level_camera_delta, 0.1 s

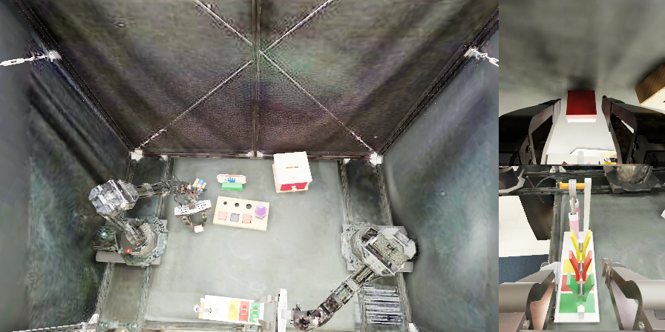R 14 1087 -18, -86 51 9, 10 0 99, 46. L -237 1214 312, 11 88 -46, 97 -1 22, 46. Camera 1239, -1 90 44, 100 1 0

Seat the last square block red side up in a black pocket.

R500500500500500500501 L498506497498500501501
